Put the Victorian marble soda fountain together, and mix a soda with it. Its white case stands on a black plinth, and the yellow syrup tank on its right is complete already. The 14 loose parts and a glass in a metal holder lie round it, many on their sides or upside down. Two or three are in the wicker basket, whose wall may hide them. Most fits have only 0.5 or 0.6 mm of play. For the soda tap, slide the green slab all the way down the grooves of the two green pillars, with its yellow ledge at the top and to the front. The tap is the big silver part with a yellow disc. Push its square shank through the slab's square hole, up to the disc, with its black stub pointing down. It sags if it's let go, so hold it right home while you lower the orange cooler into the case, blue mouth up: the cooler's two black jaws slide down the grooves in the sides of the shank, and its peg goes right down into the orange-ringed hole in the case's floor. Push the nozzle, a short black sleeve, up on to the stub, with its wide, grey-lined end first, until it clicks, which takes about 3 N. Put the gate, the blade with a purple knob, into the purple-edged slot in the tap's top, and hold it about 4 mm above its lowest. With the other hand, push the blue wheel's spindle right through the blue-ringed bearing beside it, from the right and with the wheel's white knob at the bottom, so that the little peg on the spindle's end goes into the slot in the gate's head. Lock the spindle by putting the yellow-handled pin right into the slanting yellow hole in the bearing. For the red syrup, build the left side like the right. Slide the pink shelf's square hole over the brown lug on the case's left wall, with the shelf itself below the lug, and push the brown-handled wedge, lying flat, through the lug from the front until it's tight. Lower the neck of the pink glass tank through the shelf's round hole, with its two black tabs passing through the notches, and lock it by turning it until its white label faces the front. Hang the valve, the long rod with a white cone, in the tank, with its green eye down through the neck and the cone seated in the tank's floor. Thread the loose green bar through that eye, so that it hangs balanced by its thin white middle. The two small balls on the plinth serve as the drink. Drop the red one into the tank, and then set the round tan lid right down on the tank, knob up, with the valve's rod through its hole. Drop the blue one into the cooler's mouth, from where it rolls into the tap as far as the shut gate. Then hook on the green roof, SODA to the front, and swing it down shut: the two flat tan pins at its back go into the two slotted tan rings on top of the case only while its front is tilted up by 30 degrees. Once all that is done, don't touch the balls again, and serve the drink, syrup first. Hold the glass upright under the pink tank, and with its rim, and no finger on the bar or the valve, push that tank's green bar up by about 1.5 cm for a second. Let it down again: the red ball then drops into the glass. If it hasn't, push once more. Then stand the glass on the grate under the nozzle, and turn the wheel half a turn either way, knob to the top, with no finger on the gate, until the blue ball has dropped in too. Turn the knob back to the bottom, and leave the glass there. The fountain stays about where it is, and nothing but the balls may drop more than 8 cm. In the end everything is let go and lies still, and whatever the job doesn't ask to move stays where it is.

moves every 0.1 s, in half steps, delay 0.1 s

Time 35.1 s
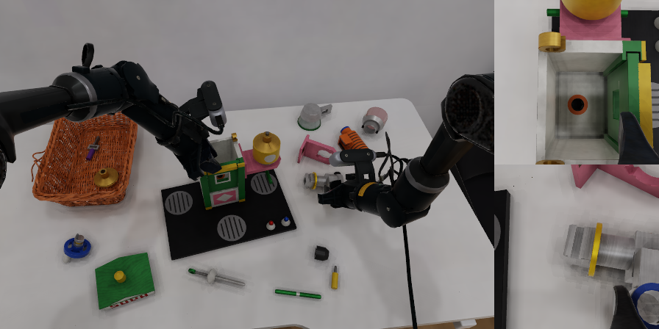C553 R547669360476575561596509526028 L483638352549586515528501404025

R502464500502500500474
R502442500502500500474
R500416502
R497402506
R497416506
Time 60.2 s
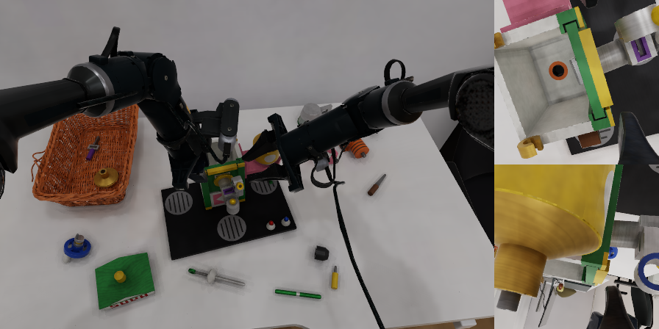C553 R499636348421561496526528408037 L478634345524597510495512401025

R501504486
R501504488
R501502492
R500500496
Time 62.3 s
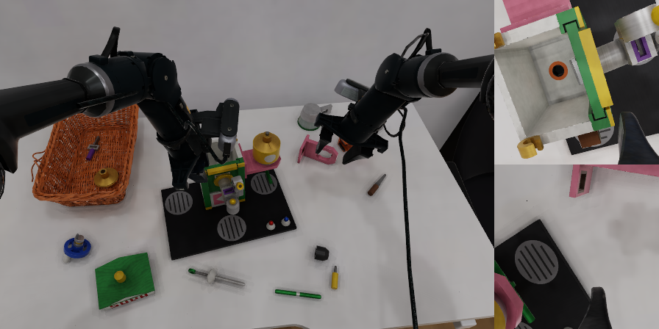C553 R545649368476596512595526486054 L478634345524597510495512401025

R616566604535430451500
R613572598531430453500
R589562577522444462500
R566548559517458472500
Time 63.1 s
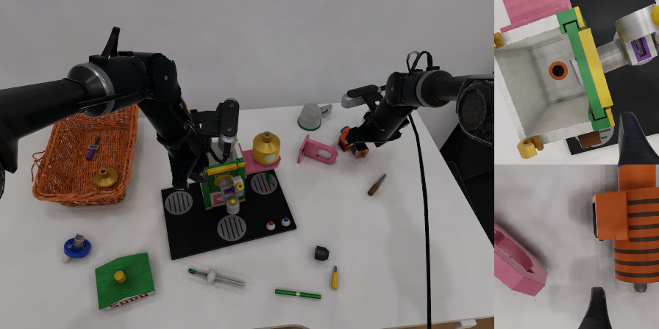C553 R569664386498597524592493538054 L478634345524597510495512401025

R502500518508498499500
R502500516508498499500
R503502514
R503502508
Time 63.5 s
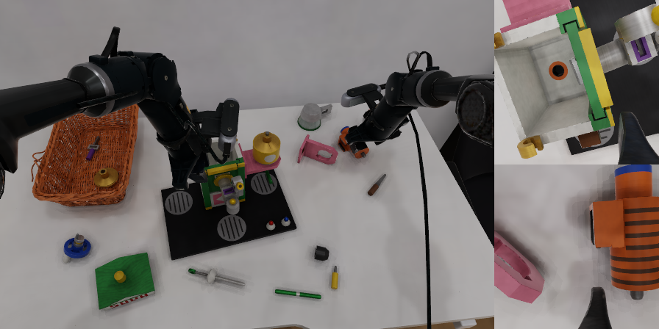C553 R569664388498597526592491538054 L478634345524597510495512401025

R502502504
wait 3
R500506500
R498512502
R497524506498500498500
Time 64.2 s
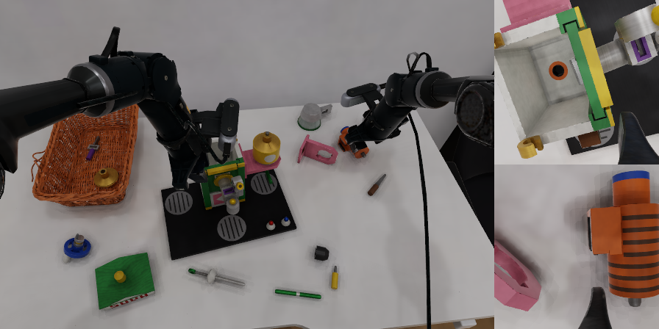C553 R569665389498596527592491539054 L478634345524597510495512401025

R497532508
R495532508498502496500
R494522501
R494518503
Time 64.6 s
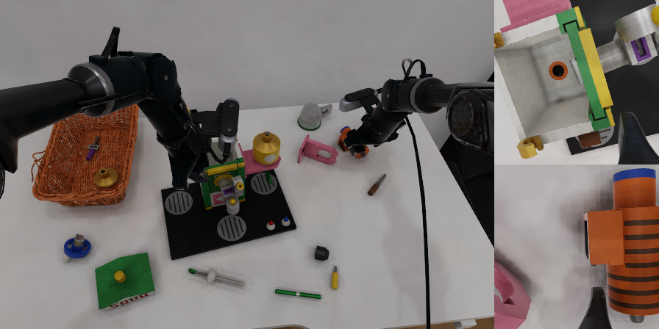C553 R570670390500596527591489539054 L478634345524597510495512401025

R491514505
R489516505
R490516503
R492514503
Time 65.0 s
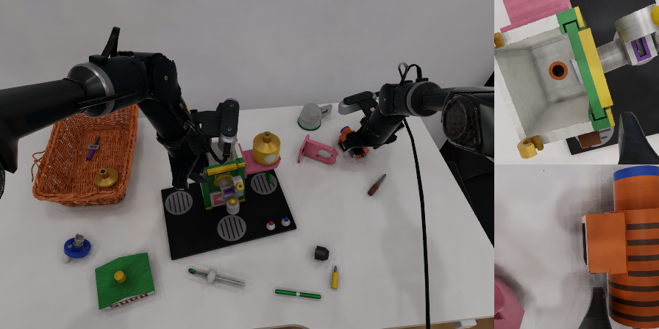C553 R571672391501596527591488539054 L478634345524597510495512401025

R492512503
R492510503
R492506503
R492504501
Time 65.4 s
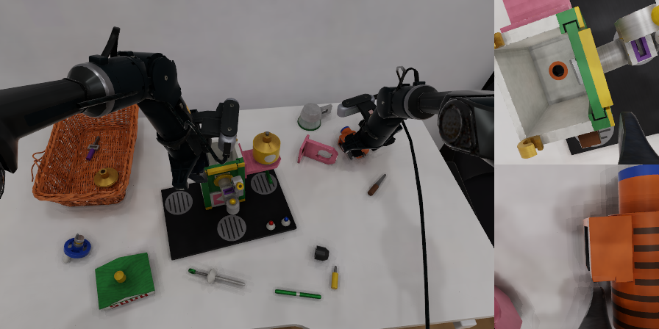C553 R570675391501596526591488539054 L478634345524597510495512401025

R492502501
R492500499
R492500499
R492500499
R492500499
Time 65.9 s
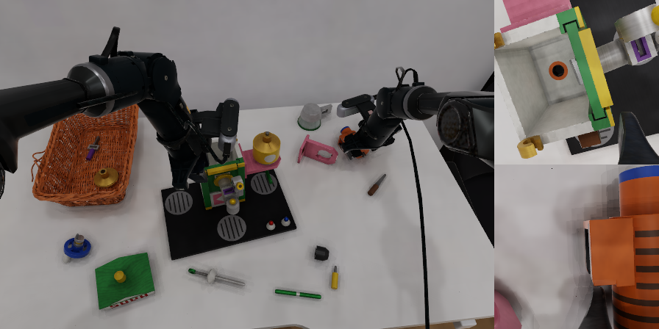C553 R570675392501596527592488539054 L478634345524597510495512401025

R494500499
hold
hold
hold
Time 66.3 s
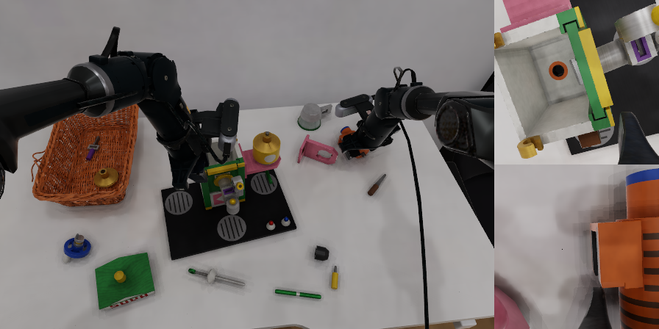C553 R569675392501596527592489538054 L478634345524597510495512401025

hold
R502500500500500500460
R502500500500500500460
R502494500500500500461
R500488500500500500464
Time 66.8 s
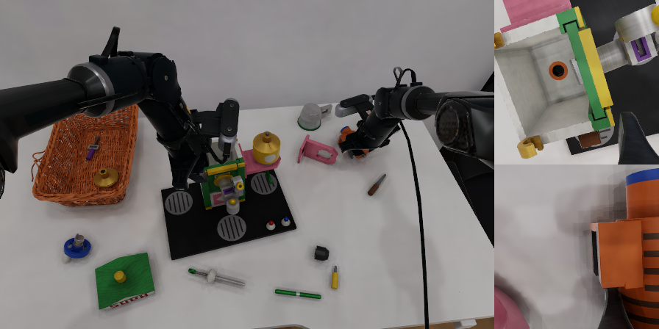C553 R569675392501596527592489538038 L478634345524597510495512401025

R500466498500500500464
R502442498500500500464
R502416496
R502400500
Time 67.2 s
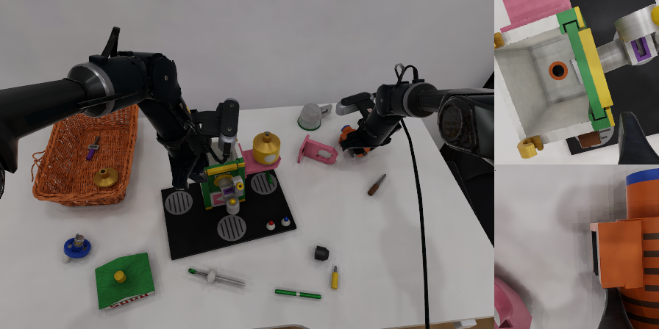C553 R569671391501597526592489538038 L478634345524597510495512401025

R502414500
R502436496
R503464494
R503482492
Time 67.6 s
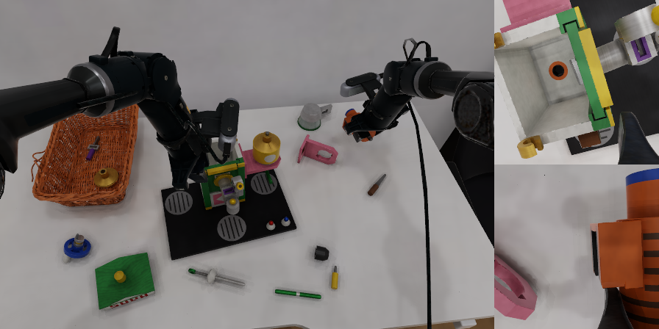C553 R569660392501596527592488538038 L478634345524597510495512401025

R503488494
R502488496
R502486496
R502486498
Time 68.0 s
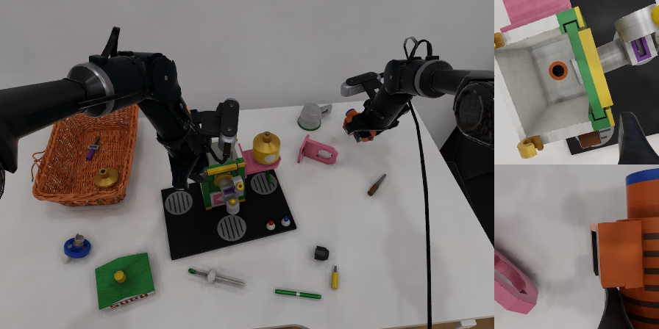C553 R569659391501596527592489538038 L478634345524597510495512401025

R502488498
R502492500
hold
hold
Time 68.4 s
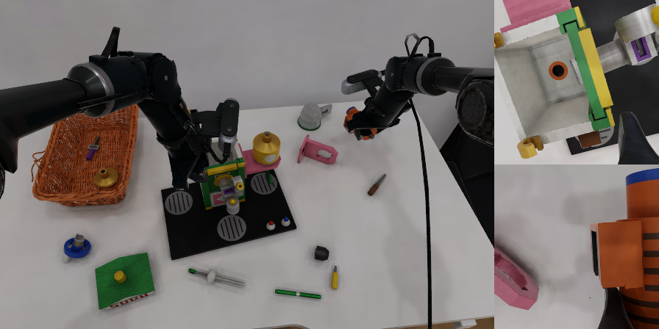C553 R569658391501596527592489538038 L478634345524597510495512401025

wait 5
R489492489500504502490 L495500493494492495500
R480482480500508502490 L491502485489484493500
R454460455504514504490 L484502464476466483500
R430442437507520507490 L479502448464450476500
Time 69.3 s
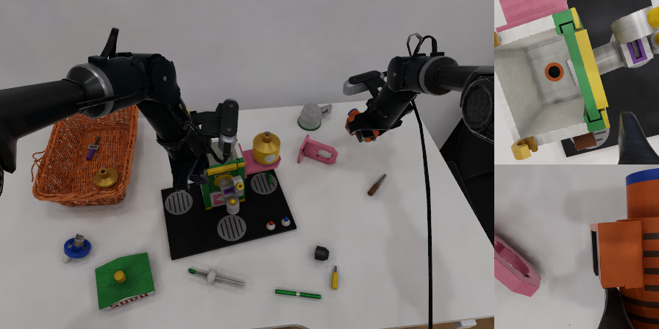C553 R569656388501597525593490536038 L478635343526596508499509400025

R409438422513516511490 L476498441457438471505
R398440415517512514490 L478494439453432469505
R395452411520502516490 L484486442453428467507
R393462409520496516490 L488482444453428467505
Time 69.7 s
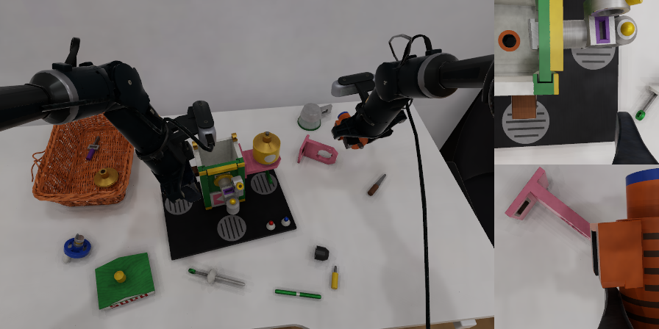C553 R556646373499596529596493528038 L474635334538592498531485406030

R391472406522486518490 L491478451453428467506
R389476408524478521490 L490474459455428469500
R387480408526468521490 L492472465455428469500
R383482408530464521490 L491470471455428467500
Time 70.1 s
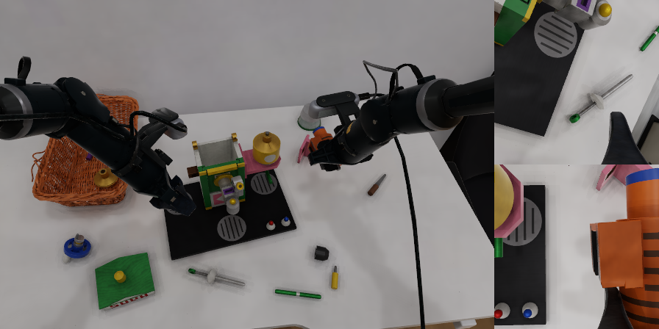C553 R539642356488592538593498536038 L472631325555584494559456432037

R381482409534456524490 L490468479457430467500
R378482411536452524490 L488468483457430469500
R372482414537448528490 L491474489466446476500
R368480418539444530490 L493478493474460481500
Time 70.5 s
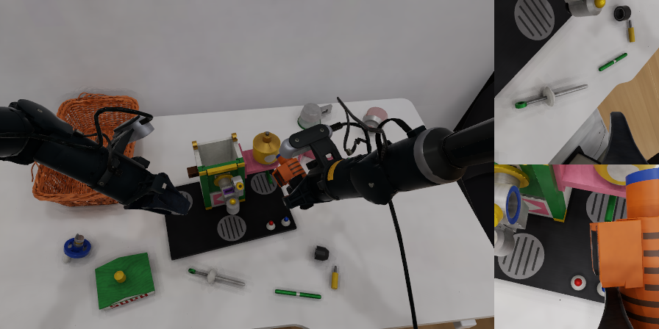C553 R521640340468583546582500557038 L471627321568573500570435471037

R364482420532446538490 L496486498485476488500
R360488419526446541490 L498492498493488493500
R364504414508450543490 L500494498496494496500
R371514410491454545490 L500496498
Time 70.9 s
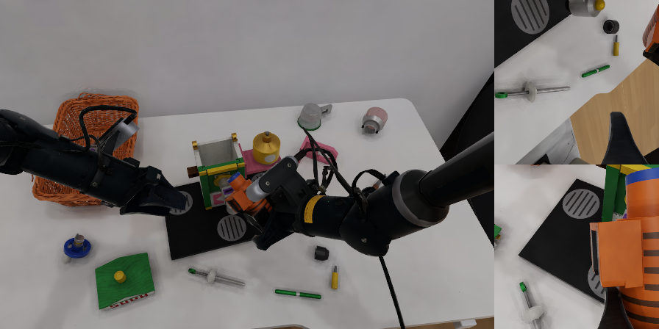C553 R500638327440566545561502579038 L471625321572570504569429485037

R401516425482466536490 L500496496
R423510444481476530490 L498498498
R453502469488486519490
R472498483493492513490
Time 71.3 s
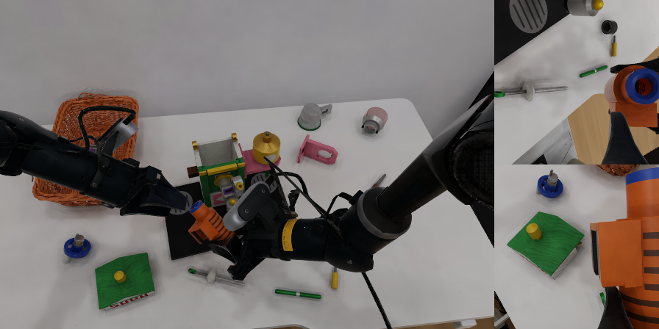C553 R487641317423558528545517588038 L471625321572569504569429486037

R483498490497496508490
R486498495499498508490
R486498497499498506490
R488498497497498506490
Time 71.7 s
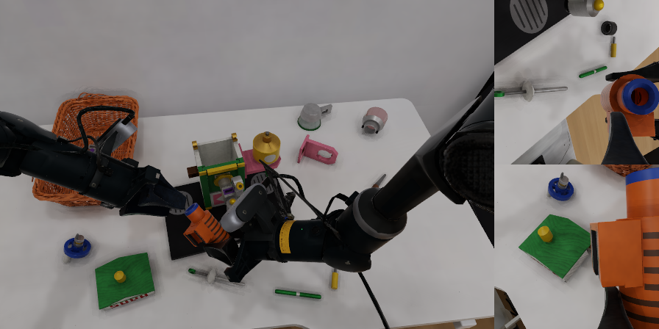C553 R485641316422556526543520588038 L471625321572569504569429487037

R490498497
R492498497
R496500498
hold
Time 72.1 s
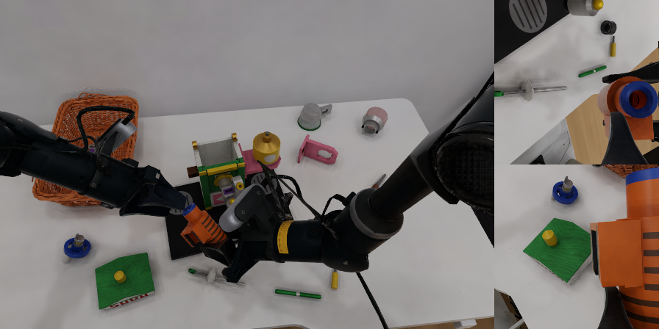C553 R484641316420555525543521588038 L471625321573569504569428487037

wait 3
L506502501
L510506501
L518514502498498502500
L522520502
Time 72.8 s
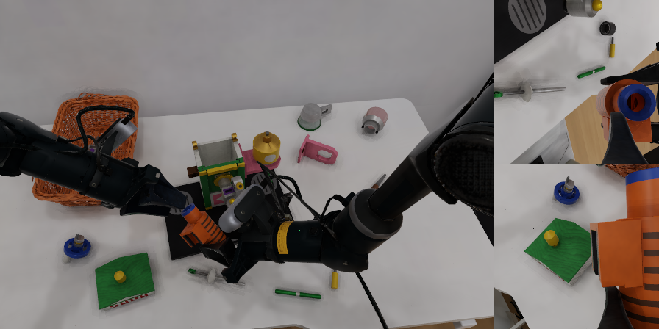C553 R484641315420555525542521588038 L471624321573568504568428487037

L524526504498498504500
L516524504498496504500
L512522505
L512522505
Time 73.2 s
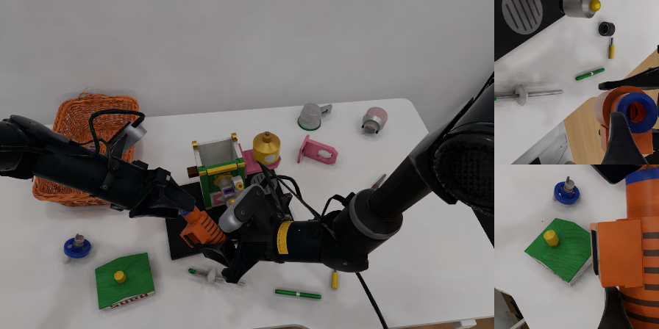C553 R484641315420555525542521588038 L474626321573569504569428488037

L514524503
L516524502
L514522501
L512522501
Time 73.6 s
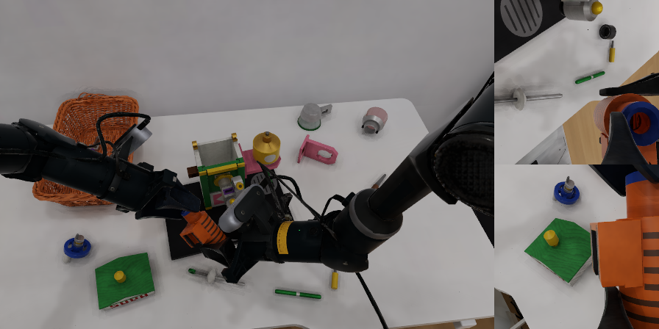C553 R484641315420555525542521588038 L476628321573569505569428489037

L506518501
L504516500
L502514500
L502514500
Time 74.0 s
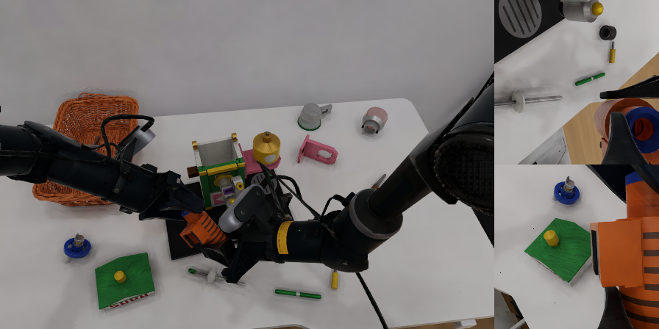C553 R484641315420555525542521588038 L477629321573569505569428489037

L502514500
L502514500
L502510500
L500506500
hold
